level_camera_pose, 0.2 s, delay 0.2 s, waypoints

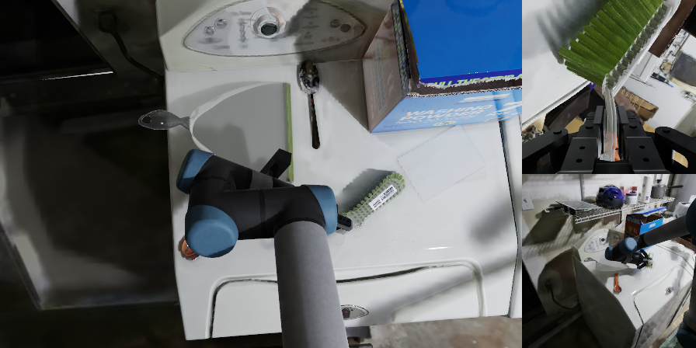R 141 848 35, 90 33 -30, 42 -82 39, 10. Camera 928, 0 99 15, 100 0 0
R535712259590533470542418539010

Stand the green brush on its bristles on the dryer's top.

R535714258590532470542418539000
